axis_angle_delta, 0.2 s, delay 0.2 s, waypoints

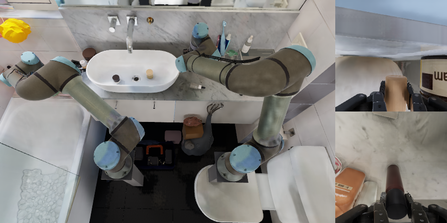R 664 -110 104, 34 0 -94, 0 100 0, 33. L 615 599 40, 25 -95 -17, 97 26 0, 33. Camera -185 36 988, 45 1 -89, 2 -100 0

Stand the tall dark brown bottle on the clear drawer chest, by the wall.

right position: 0.0 0.0 2.2; rotation: -0.19 0.74 0.65 0.3; gripper: 0.0
left position: 0.0 0.0 0.0; rotation: -0.03 0.98 0.21 0.2; gripper: 0.0
